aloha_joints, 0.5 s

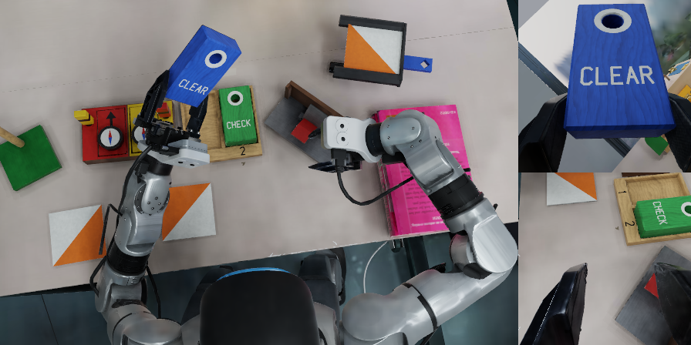R joints -62 -78 48 -2 52 21 63, 286 -112 143, 10 75 -65, 99 -11 3, 46. L joints -32 30 -9 -26 12 14 -7, 366 74 277, 82 -45 36, -7 -70 -71, 60. Camera 81 0 921, 22 -2 -97, -10 -100 0
[-0.555, 0.520, -0.157, -0.455, 0.203, 0.246, -0.128, 0.72, -1.088, -1.360, 0.836, -0.034, 0.905, 0.362, 1.097, 0.56]

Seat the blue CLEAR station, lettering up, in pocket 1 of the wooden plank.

[-0.639, 0.188, -0.061, -0.514, 0.134, 0.793, 0.073, 0.56, -1.086, -1.362, 0.836, -0.036, 0.905, 0.361, 1.097, 0.57]
